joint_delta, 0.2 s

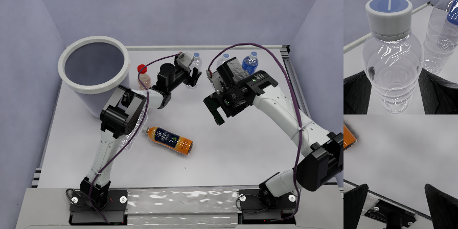R joints 31 85 81 -65 0 -4, 260 -155 198, 31 17 -94, 56 -83 4, 86. L joints -32 136 85 49 13 1, 535 -63 122, 71 -70 -4, -70 -71 -1, 64. Camera -168 46 964, 49 -1 -87, -1 -100 0

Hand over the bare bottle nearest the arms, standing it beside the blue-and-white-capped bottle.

R497533527452502536501 L498515497525494490522
